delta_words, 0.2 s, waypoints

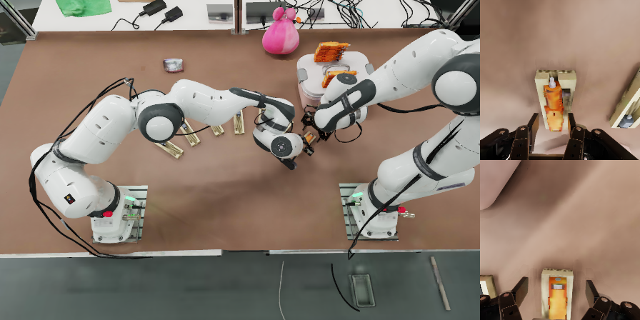R 333 1031 543, -10 99 -9, 70 0 -71, 78. L 292 1016 501, 44 79 43, -70 1 71, 42. Camera 1052, 0 93 38, 100 0 0

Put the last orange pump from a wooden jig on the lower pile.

R up 1 near 1 tipaway 0 close 42 L left 1 down 4 tipaway 0 close 6
